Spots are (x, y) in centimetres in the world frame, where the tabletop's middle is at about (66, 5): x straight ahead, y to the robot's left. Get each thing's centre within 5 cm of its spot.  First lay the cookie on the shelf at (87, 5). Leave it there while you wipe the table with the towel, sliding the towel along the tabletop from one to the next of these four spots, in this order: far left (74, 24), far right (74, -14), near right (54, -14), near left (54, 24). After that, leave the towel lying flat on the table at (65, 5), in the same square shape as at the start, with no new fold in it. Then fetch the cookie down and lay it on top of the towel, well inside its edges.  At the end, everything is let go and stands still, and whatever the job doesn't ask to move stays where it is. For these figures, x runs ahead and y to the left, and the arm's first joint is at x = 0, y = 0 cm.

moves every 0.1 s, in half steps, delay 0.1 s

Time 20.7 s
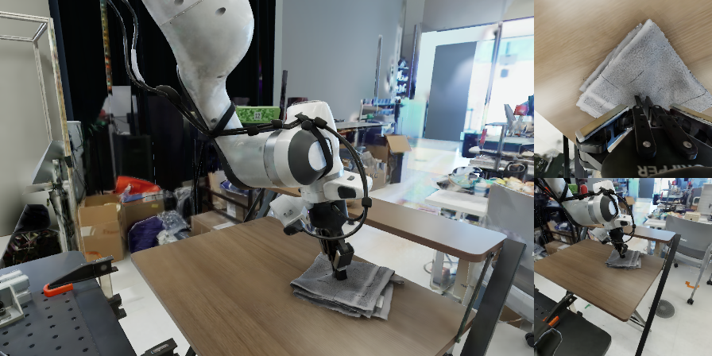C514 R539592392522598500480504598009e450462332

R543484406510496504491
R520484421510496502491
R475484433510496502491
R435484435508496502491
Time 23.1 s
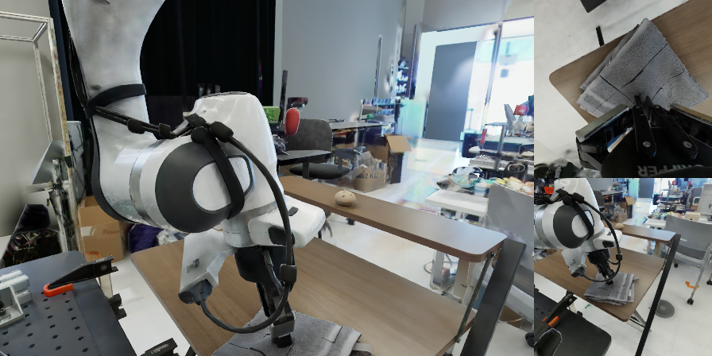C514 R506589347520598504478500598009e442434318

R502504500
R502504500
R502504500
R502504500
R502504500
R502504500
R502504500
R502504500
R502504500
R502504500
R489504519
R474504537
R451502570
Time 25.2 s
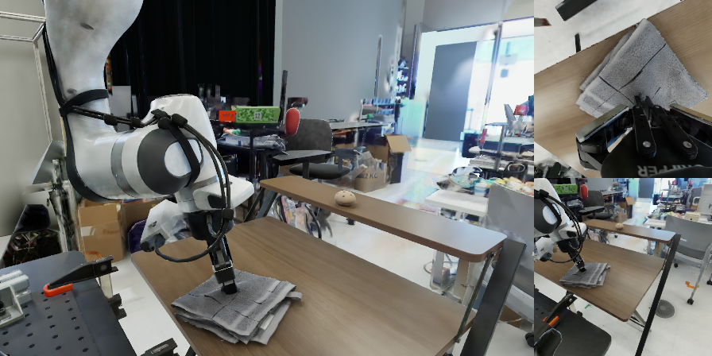C514 R483589379521598506475499597009e426433339

R411502604496506502491
R415502608496508502491
R416504612496508502491
R418506614496508502491
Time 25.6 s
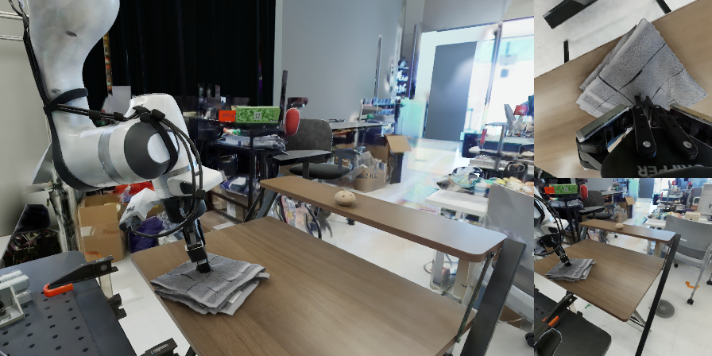C514 R466589399520598507475499597009e414433348

R418506614496508502491
R427508603496508502491
R435508593496506502491
R461510568496506502491
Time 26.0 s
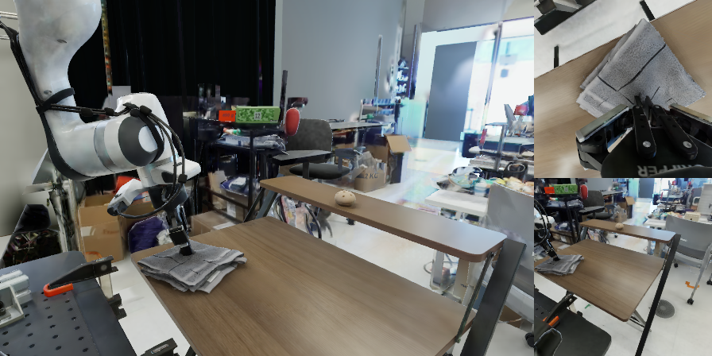C514 R453588416521598507475499597009e405435354

R484510549496506502491
R521510517496508502491
R548510494496508504491
R584508470498508504491
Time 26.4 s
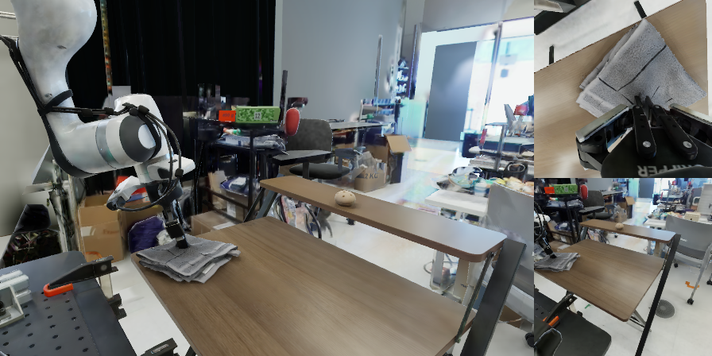C514 R451588423522597506475499597009e403438357

R610506453498506504491
R629506444498504504491
R635506443
R633506446500500506491
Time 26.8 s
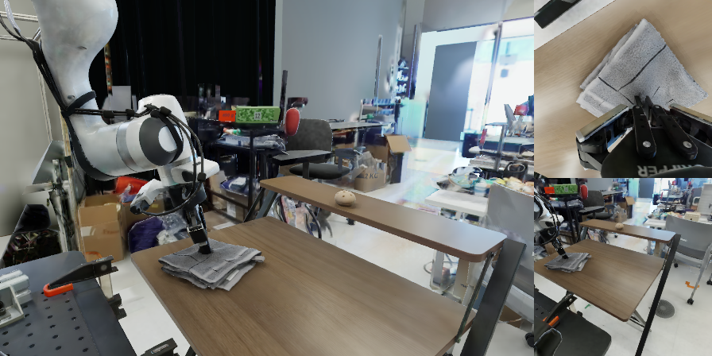C514 R468589415523597504479501598009e411439354

R631506450500498506491
R622506456502498506491
R616508460500498506491
R592508470500498506491
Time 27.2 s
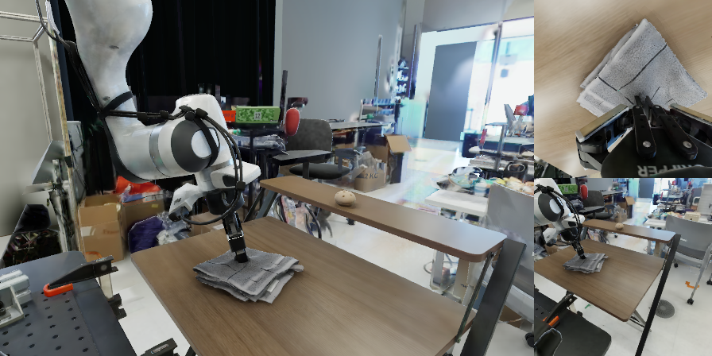C514 R489588405523597504479501598009e422440349

R569508479500498506491
R536508494500498508491
R512508505500500508491
R498506510498500508491
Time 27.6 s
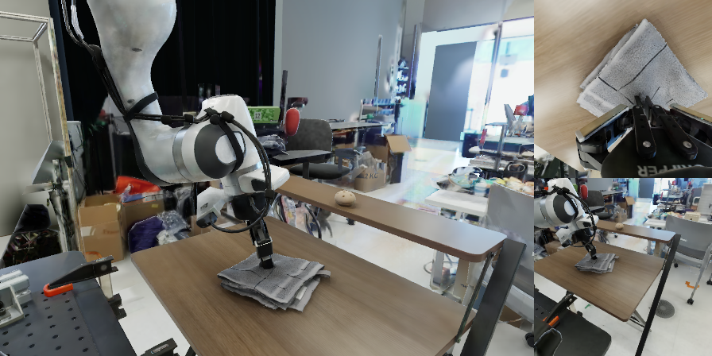C514 R501589400523597505479500598009e430443345

R494506510498500506491
R494504508498500506491
R494504506498500506491
R496504504
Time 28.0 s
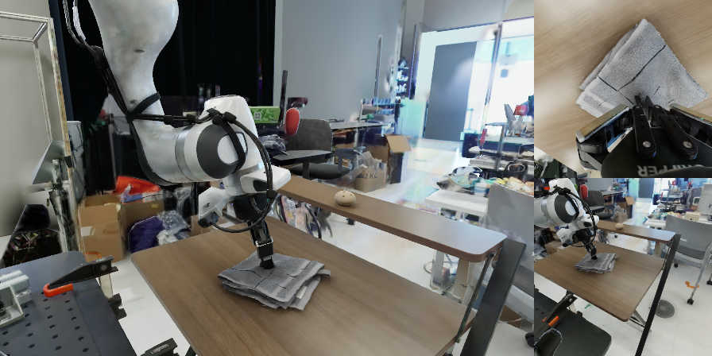C514 R501589401522597505478500598009e430443345

hold
hold
hold
hold
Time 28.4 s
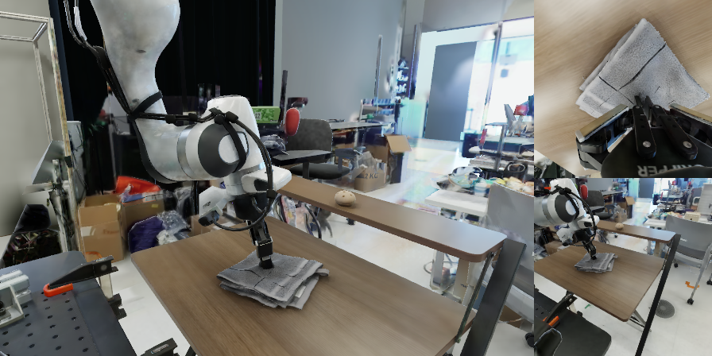C514 R500589402520598504478501598009e431444345

hold
hold
hold
R498496500500500500521
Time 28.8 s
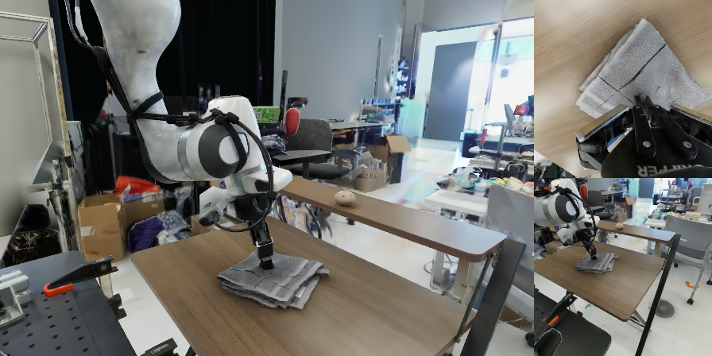C514 R500590402520598504478501598009e431444344

R498492500500500500521
R502468502500500500533
R504442502500500500523
R517416511502494498521
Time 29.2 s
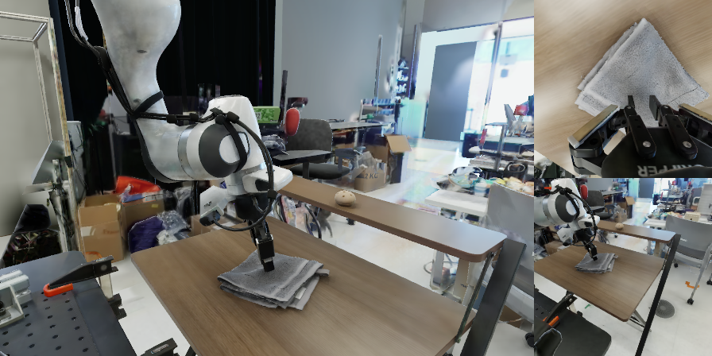C514 R501589402520598504478500598034e431443344

R527398517502490496512
R551390531504482494505
R568390541504476492500
R586392552504472490500
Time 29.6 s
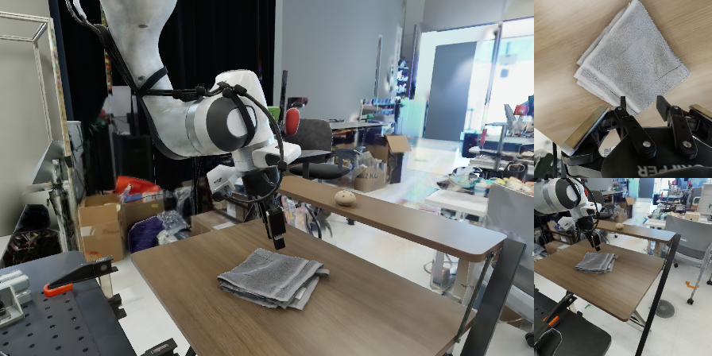C514 R506576407522597507472499596050e430438341

R595394559505470488500
R603402565505466486500
R607408571505464486500
R614426578505466486517
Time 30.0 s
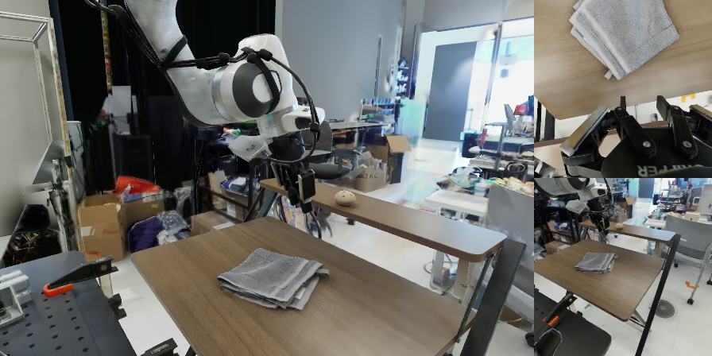C514 R521559416526595515457498590050e433438337

R622444586505468486517
R620468588505470486528
R618484588505472488518
R598498577504478490517
